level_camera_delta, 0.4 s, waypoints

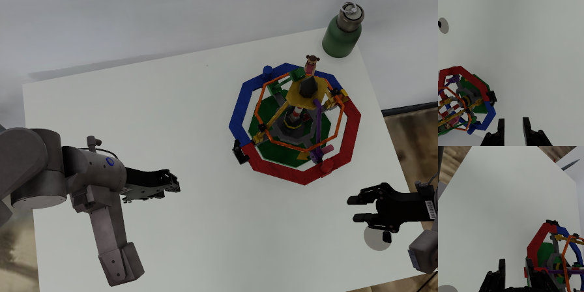R 254 816 146, -76 65 8, -38 -54 75, 29. L -88 737 165, 46 89 9, -86 46 -21, 25. Camera 960, 0 95 31, 100 0 0

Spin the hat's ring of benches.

R501495497500500501501 L500500500500500500501
